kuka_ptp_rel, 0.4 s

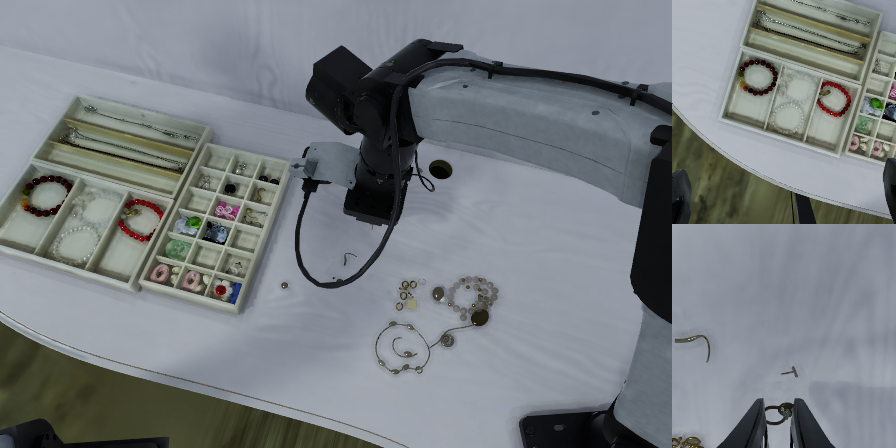R joints 41 116 89 -61 0 -31, 297 -54 55, 2 3 -100, 95 -31 1, 14. L joints 13 77 97 -84 5 12, 273 360 300, 44 1 -90, 1 -100 0, 98. Camera 8 27 608, 44 -5 -90, -6 -100 3

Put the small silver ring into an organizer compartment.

R: PTP_REL {A1 5.23, A2 5.62, A3 9.85, A4 -1.18, A5 -0.65, A6 5.48}
R: GRIP(11.4)
